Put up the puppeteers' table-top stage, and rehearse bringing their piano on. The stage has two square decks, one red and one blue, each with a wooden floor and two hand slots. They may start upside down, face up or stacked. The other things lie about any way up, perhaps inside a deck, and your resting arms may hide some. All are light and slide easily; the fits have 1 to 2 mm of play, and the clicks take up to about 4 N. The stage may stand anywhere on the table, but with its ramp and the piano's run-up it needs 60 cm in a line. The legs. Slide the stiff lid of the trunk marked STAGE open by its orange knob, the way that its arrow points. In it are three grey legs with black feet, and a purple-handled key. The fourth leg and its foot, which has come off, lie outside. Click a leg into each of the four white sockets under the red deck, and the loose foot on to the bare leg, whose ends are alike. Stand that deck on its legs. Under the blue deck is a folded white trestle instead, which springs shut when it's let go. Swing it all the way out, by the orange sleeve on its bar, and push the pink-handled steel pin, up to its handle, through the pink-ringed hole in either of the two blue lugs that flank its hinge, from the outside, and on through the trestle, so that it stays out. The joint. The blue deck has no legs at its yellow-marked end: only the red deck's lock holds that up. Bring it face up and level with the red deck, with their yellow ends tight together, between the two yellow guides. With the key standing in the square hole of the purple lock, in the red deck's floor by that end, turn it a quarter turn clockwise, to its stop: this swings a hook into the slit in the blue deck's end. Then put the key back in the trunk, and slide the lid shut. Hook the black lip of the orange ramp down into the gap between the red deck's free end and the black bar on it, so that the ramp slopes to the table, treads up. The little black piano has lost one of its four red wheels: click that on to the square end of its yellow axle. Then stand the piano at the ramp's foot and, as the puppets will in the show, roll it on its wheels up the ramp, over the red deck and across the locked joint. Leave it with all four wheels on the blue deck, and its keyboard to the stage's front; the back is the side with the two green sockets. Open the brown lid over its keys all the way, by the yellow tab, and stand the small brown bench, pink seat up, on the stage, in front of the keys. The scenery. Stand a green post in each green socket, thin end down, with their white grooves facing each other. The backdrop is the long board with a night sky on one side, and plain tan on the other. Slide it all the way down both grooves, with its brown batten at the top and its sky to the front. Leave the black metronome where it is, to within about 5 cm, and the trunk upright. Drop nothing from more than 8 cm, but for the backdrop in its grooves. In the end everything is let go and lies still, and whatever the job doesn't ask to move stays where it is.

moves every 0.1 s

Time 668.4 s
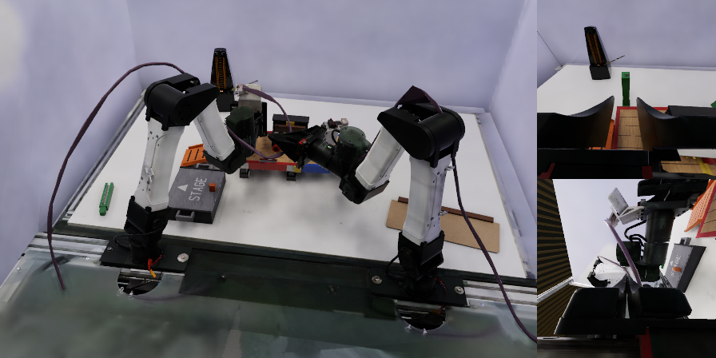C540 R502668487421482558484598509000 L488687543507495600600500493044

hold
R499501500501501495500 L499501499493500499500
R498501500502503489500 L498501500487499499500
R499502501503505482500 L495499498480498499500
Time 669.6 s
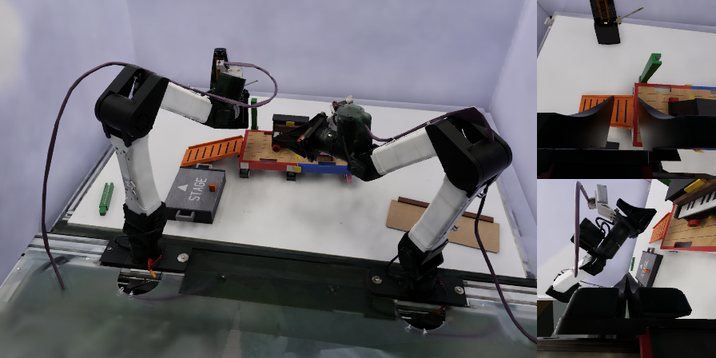C540 R506671488426511566530594518000 L474689535504548588600497497044

R514515510502507480500 L466504471480499499500
R515511511503507481500 L462498472482499499500
R517509513504507481500 L464497471483499499500
R519510514503507481500 L464499470483500499500
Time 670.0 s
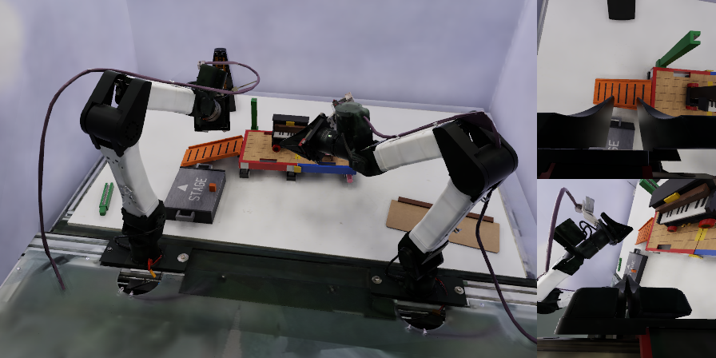C540 R509674489431520569544588518000 L463690529503561579600497499044

R516508512502506485500 L474500476487501499500
R517508512502506485500 L474500476488501500500
R517508511503506485500 L473499475488502500500
R519508513504506483500 L466499473487502501500
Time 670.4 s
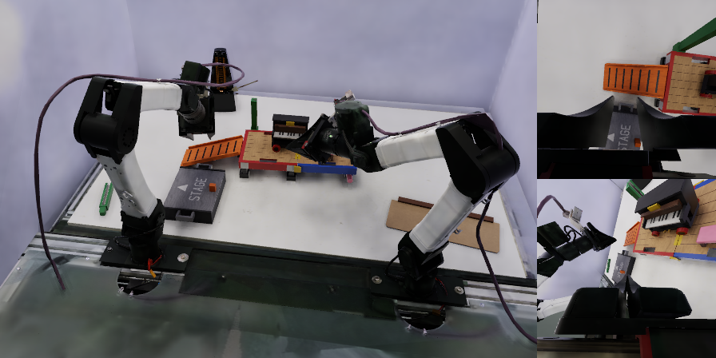C540 R514678491437529572557580518000 L453691522503572569600495502044

R516504511503505486500 L472496479490502501500
R517504512504505486500 L474496478490503501500
R518504512504506485500 L473498476489504501500
R520506513504507483500 L467499473488504501500
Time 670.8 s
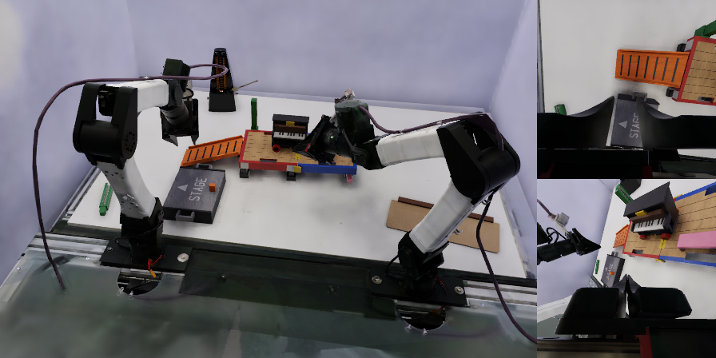C540 R518682493444535575568571518000 L441692515502581559600494505044

R516503511503506486500 L472497479491503501500
R516502511503506486500 L474498478490505501500
R516503511503506485500 L474499477489505501500
R517505511504506483500 L468501473487505501500
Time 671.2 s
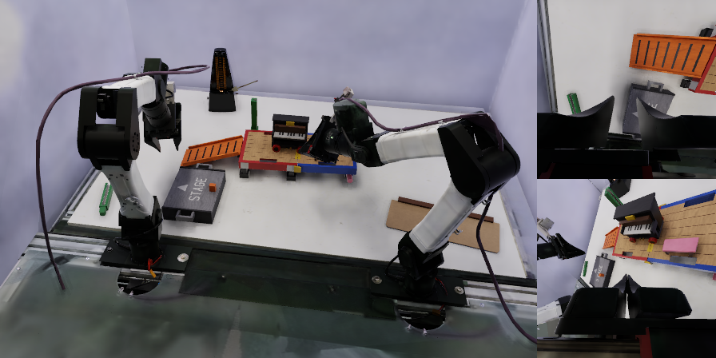C540 R522683495450539577576562517000 L433693510501586551600495506044

R514503509503505486500 L474501478490504501500
R513505509503505485500 L476503477489505501500
R513505509503505484500 L475505476487506500500
R514505510503506483500 L468506473485505500500
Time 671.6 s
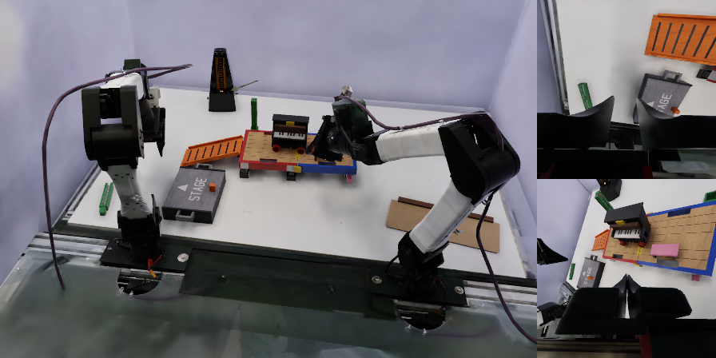C540 R526685497459542581585550516000 L421693503501591541600495508044

R510505508502505486500 L474506479487504500500
R509507506501505485500 L476509476485505500500
R509508506501506483500 L475510475484506499500
R509508506502506481500 L468512473482505499500
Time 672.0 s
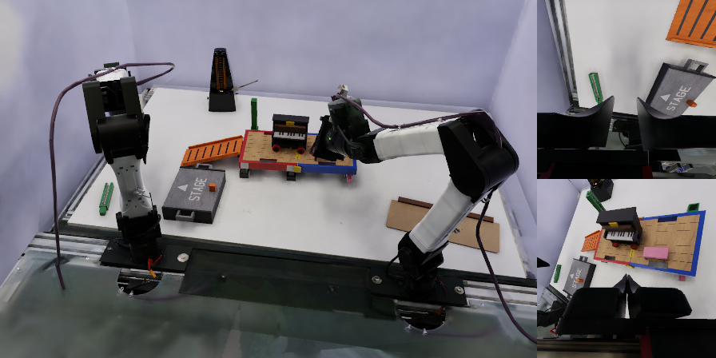C540 R528686498467545583591539515000 L412696497501596528599496509044

R507506506501505484500 L476509478486504499500
R509506505501506483500 L478512477484505499500
R509505506502507481500 L477513476482505500500
R508504505502507481500 L475514477481505500500
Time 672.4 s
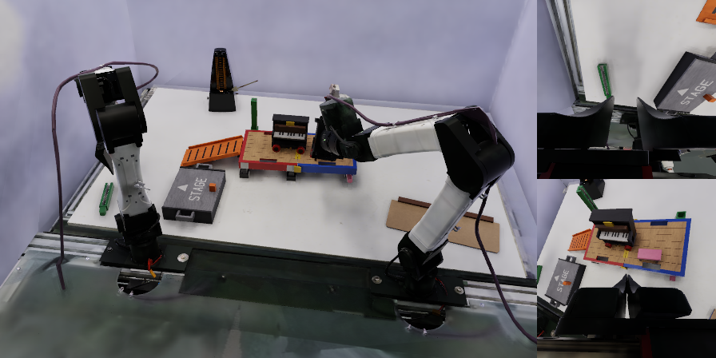C540 R530686499475546585595528513000 L405699492503598517599495509044

R507504504502507480500 L475517476479503500500
R508503504502508480500 L480516477479504500500
R508503503502508480500 L483514480480504501500
R508502503501507484500 L487510482484503501500
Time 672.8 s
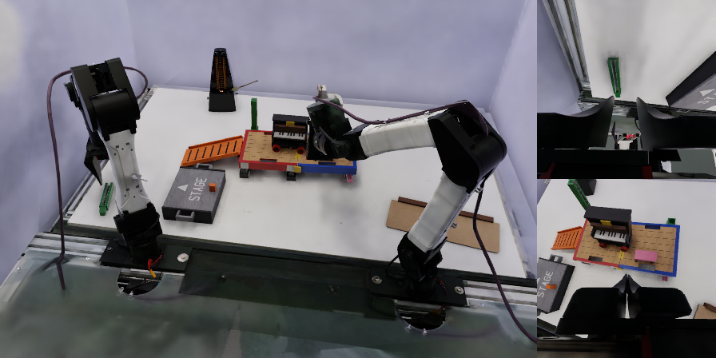C540 R529687499486547587599511510000 L397705488503600498599497510044

R509503502501506488500 L491508484484503501500
R508502502500505492500 L493507485484502501500
R506501502500504494500 L494507487484502500500
R503502501499503495500 L496508486484502500500
